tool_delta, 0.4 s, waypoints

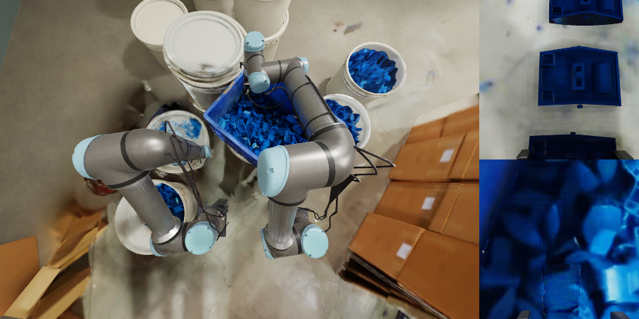R 52 732 485, 1 100 -1, -32 -1 -95, 64. L -463 1004 216, -34 94 -2, -6 0 100, 65. Camera 1308, -1 99 13, 100 1 0

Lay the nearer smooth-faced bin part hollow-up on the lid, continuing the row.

R500500506500500500501 L500500501500500500514
